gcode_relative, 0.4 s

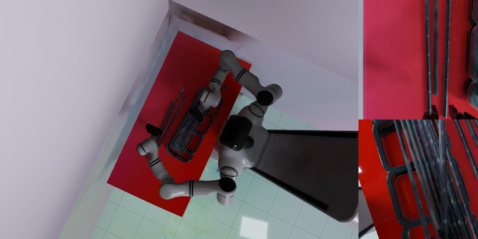R 214 -103 127, -8 3 -100, 93 -36 -8, 11. L 404 217 112, -1 0 -100, -100 0 1, 26. Camera 302 68 1326, 2 -4 -100, -91 -42 0

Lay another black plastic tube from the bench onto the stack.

T1 G91 G1 X-40.0 Y69.6 Z1.8 A0.9 B1.6 C12.2 S0.0
T2 G91 G1 X7.8 Y10.9 Z-0.9 A0.4 B-0.3 C0.6 S26.6
